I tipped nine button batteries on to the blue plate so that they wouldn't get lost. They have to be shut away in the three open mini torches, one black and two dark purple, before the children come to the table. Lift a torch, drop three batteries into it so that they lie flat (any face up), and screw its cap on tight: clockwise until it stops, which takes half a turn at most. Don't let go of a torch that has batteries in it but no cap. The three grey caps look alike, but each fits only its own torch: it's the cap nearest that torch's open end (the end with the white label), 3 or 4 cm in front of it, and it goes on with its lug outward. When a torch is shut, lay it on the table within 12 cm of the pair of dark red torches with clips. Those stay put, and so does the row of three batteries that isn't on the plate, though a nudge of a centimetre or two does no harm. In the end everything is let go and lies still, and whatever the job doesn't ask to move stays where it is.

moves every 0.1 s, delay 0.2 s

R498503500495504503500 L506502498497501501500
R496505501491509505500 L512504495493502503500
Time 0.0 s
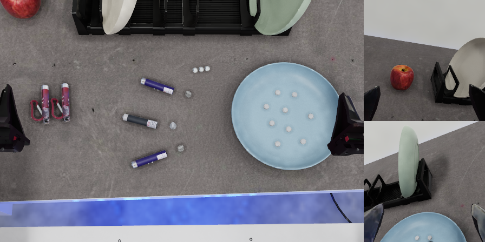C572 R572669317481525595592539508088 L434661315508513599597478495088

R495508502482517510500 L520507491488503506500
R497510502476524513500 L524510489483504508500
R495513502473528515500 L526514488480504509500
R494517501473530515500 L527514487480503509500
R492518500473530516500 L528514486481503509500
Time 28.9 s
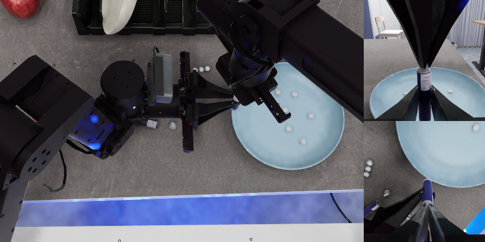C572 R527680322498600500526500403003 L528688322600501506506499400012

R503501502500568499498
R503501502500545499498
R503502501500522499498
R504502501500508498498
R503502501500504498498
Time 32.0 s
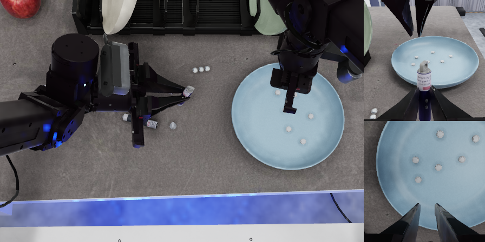C572 R548696331502600497488497401017 L502685322592539511511500401012

R498517509503490502500 L433530484493500550490
R498506506502496501500 L435531487494500550490
R498500505 L440534489494499549490
R498499504 L445534491495499548490
R498499504 L457528493496499537490
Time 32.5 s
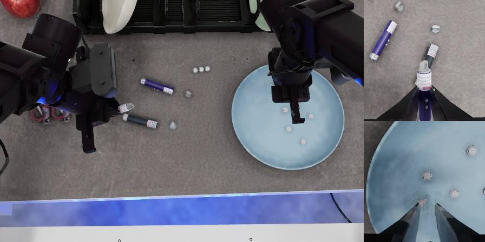C572 R548705332501600498505497400017 L473698317537593504515499401012

R498499504 L467520496498499526490
R499500503 L483513498499499513490
R499500503 L493510498499499506490
L499507498
L500505499
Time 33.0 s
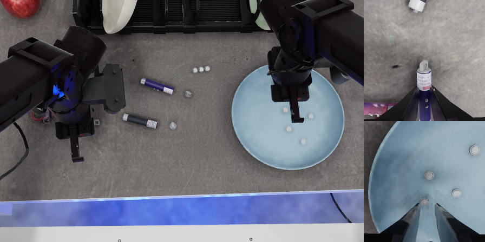C572 R548705333501600499505498400017 L461708315500600499516500401012

L500502499
hold
L500501499500500500514
L500501499500500500508
L499501498500500500505
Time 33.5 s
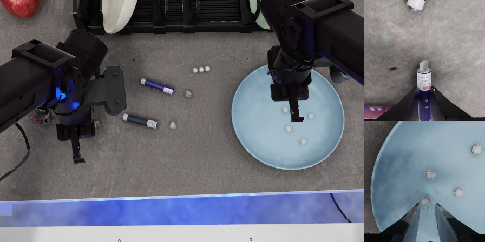C572 R548705333501600499505499400017 L461709315500600500516500401014

hold
hold
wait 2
L503486500
L506472500
L528476502500508500511
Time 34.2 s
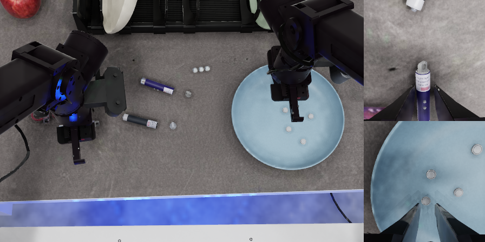C572 R548705333500600499505499400017 L461709315499600500516500401020

L548490501499515501511
L555501500499523500506
L552502501499527500500
L539502502500523500500
L528501500500518500500
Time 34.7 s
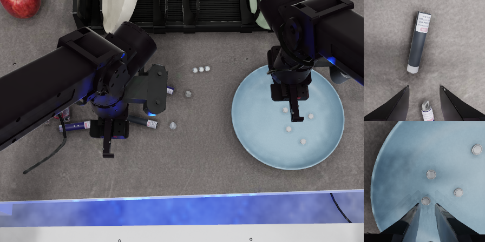C572 R548705333500600499505499400017 L481704317499600500490500400030

L513500500499509500500
L505499500499504500500
hold
hold
hold
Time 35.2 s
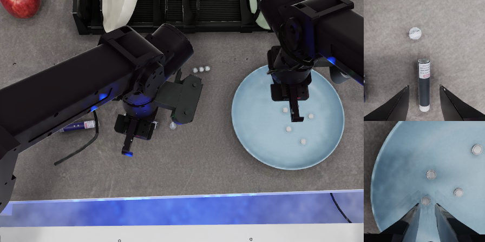C572 R548705333500600499505499400017 L488704318499600500476500403030

R501504501 L502507500
R501509502 L503516500
R501510501 L502516500
R501508499 L502511500
R500504499500500500490 L503505501501500499471
R500502498500500500490 L502503500500500499471
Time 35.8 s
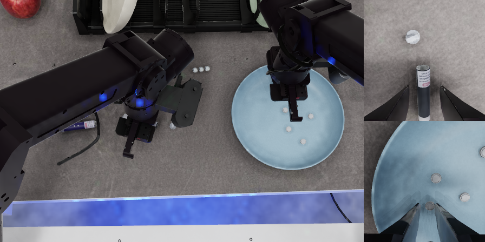C572 R548708334500600500505500400017 L488709318499600500475499403030

R500501498499499500495 L502501500500500499485
R501501497 L501501499500500500490
R501501498 L501501499500500500490
R500501498 L501501499500500500490
R500494497 L503491499
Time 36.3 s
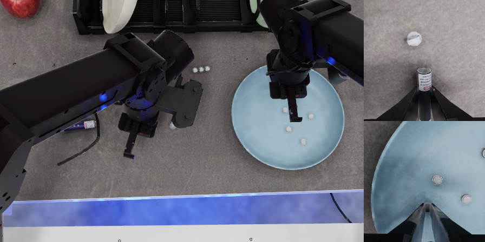C572 R548708334500600500506500400008 L488710318499600500475500403012

R499487497 L504482499
R497474497 L510468500498498489490
R495466498 L515460500497496478490
R493462496 L527460502495494465490
R493462493 L538466502494494456490
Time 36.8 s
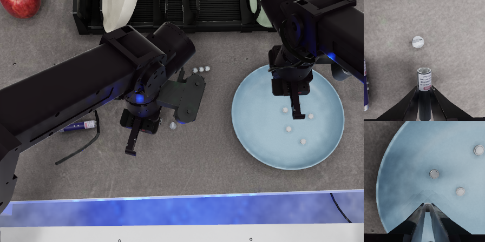C572 R548701334500600500506500400008 L491700318511599499478502402012

R490463490 L547477503494494451490
R487464489 L553482505495493450490
R482467486 L555485507495493449490
R479470485 L555484509495492449490
R476478483 L548483510496492449490
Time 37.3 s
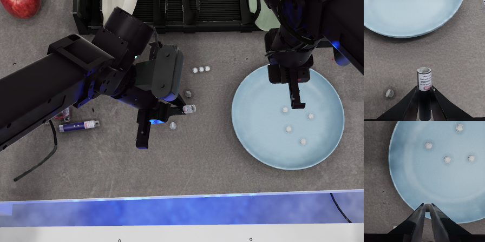C572 R541683331499600500507500400008 L511693319574567497492504400011

R474486483 L542480509496492449490
R477495485 L530477507498494459490
R480500488 L520476505500495469490
R486502491 L510480504501497482490
R490501494 L504488503501498492490
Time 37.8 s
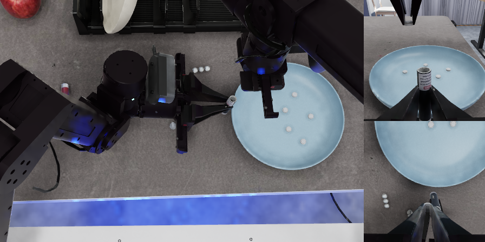C572 R530678324500600499507499400008 L528691322600508505505499400011

R495500497 L501492504501498497490
R498500499 L500497503
L500498503
L500498503
L500498502
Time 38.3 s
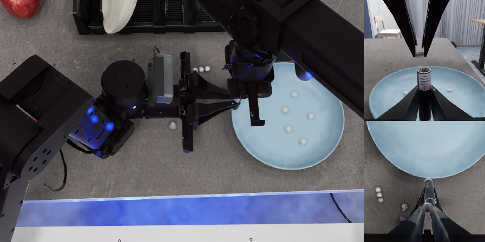C572 R527678323500600499506499400008 L529688322600501505505500400012

hold
hold
hold
hold
R499501500
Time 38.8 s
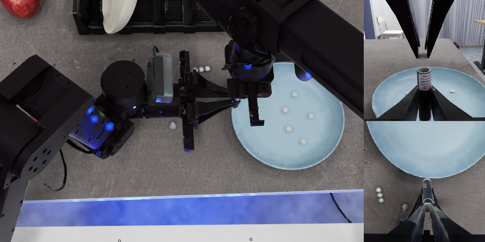C572 R527678323500600499506499400008 L529688323600501506506500400012

R498502499
R498505499
R499507500
R500506501
R500505501
R500503501
R500502501
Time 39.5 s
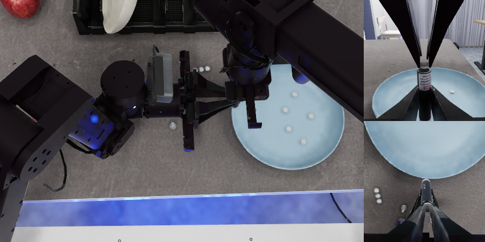C572 R527680322500600499506499400008 L529688323600501506506500400012

R500501501500501500510
R500501500500501500510
R500501500500500500507
hold
hold
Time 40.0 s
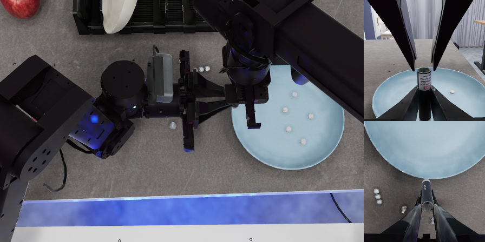C572 R527681322500600499505499400017 L529688323600501506506500400012

hold
R517501502
R533502503
R543519505
R543538505
R537549506
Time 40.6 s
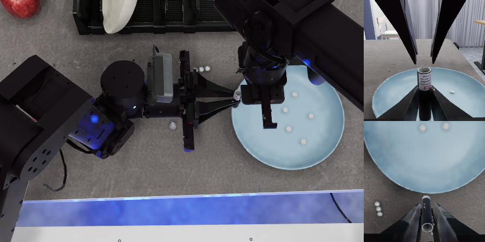C572 R537684323501600498504498400017 L529688323600500506506500400012

R531548508502499501500
R519537507503499502500
R510528506503498501500
R503513505502499501500
R500504503
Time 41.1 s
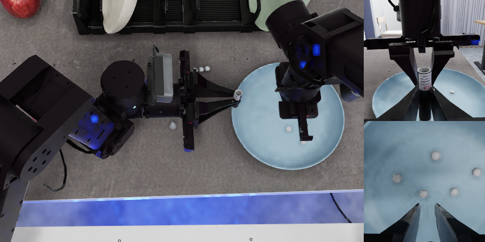C572 R551704324501600498505498400017 L529688323600500506506500400012

R500499502
hold
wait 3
R500504500
R500509500
R501510499
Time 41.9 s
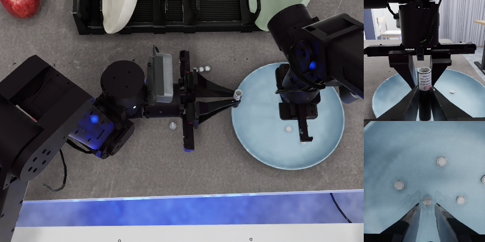C572 R551706325501600499505499400017 L529688323600500506506500400012

R500508500
R500504500500500500490
R500503499500499500490
R500502499500499500495
hold
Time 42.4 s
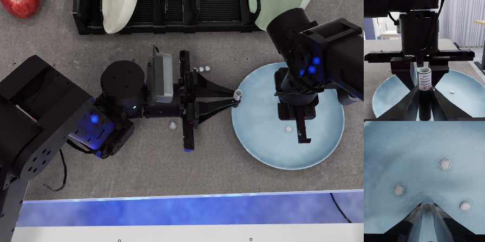C572 R551709325501600500505499400008 L529688323600500506506500400012

R500501499
R500501499
R497481498
R494460498
R484439498
R476432495
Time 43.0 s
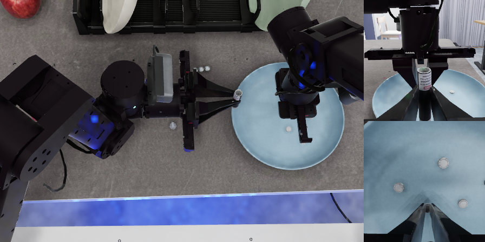C572 R550702326500600501506501400008 L529688323600500506506500400012

R461444490497501499500
R451458488497502499500
R455483489497502499500
R466497492498503499500
R484503495498503499500
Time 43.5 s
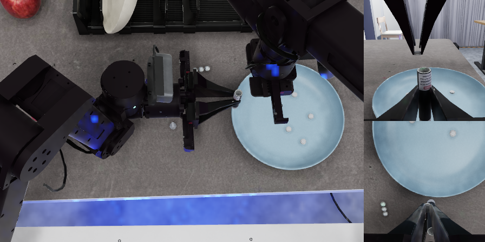C572 R530679323499600501509501400008 L529688323600500506506500400012

R495500498
R500498499
hold
hold
hold
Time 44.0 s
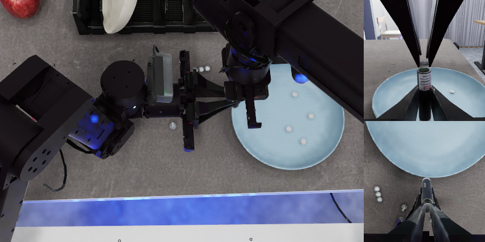C572 R526680322500600499507499400008 L529688323600500506506500400012

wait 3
R500502500
R501503501
R501504501
R500504501
R499502500
